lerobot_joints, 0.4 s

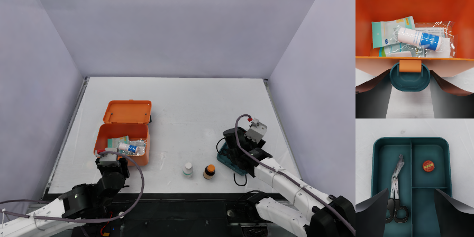R joints 26 61 32 -24 51 46, 262 -308 101, 68 -54 -50, -62 -79 1, 59. L joints -62 21 15 -31 -56 -34, 186 232 106, 94 0 -33, 0 -100 2, 49. Camera -96 9 839, 56 -2 -83, -2 -100 2
{"right_j1.pos": 26.3, "right_j2.pos": 61.2, "right_j3.pos": 31.8, "right_j4.pos": -24.0, "right_j5.pos": 50.8, "right_j6.pos": 45.6, "right_grip.pos": 69, "left_j1.pos": -62.4, "left_j2.pos": 20.9, "left_j3.pos": 14.6, "left_j4.pos": -31.3, "left_j5.pos": -56.3, "left_j6.pos": -34.2, "left_grip.pos": 57}

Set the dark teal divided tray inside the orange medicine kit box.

{"right_j1.pos": 26.9, "right_j2.pos": 63.2, "right_j3.pos": 27.6, "right_j4.pos": -17.9, "right_j5.pos": 50.7, "right_j6.pos": 45.7, "right_grip.pos": 47, "left_j1.pos": -62.6, "left_j2.pos": 21.2, "left_j3.pos": 14.8, "left_j4.pos": -32.3, "left_j5.pos": -56.5, "left_j6.pos": -33.6, "left_grip.pos": 6}
